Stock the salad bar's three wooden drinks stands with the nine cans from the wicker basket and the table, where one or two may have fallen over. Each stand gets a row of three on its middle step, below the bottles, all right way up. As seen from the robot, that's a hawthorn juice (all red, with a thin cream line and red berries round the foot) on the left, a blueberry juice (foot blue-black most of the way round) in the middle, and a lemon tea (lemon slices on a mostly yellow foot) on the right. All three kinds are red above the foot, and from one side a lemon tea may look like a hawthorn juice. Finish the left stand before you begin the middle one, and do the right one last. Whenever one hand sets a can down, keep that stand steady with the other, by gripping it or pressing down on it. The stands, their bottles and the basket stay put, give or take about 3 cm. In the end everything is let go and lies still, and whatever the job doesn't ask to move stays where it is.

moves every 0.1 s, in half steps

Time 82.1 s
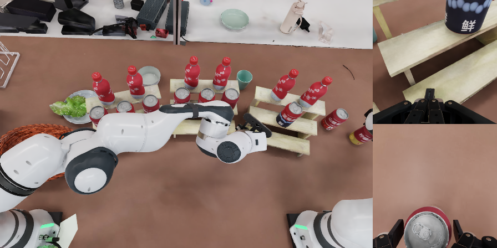C564 R722715350531595505514500401071e654572282 L588718348551569551570500429000e445644292

R500500500500500500460
R500496500500500500460 L500502500
R500496500500500500460 L500504500
R497480501500500500460 L500504500
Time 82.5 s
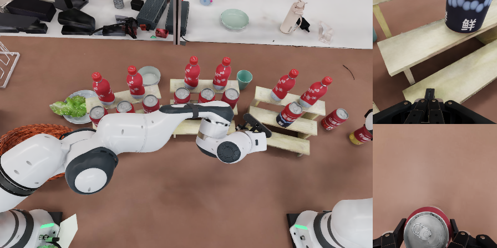C564 R722715350531595505514500401066e654572282 L588718348551570551570500429000e445644292

R496462500 L500504500
R473438500498494499490 L500506500
R451430496496486498490 L500508500
R415426491493464501490 L498510499
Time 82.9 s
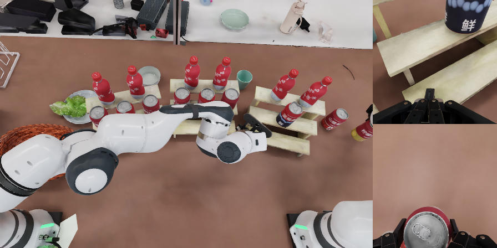C564 R714703350531595506524498403067e650567269 L589718348551569551570500429000e445644292

R396424489488442501490 L498512499
R385426481490430502490 L498514499
R385430476492426503490 L498516499
R386438468495424506490 L496518498
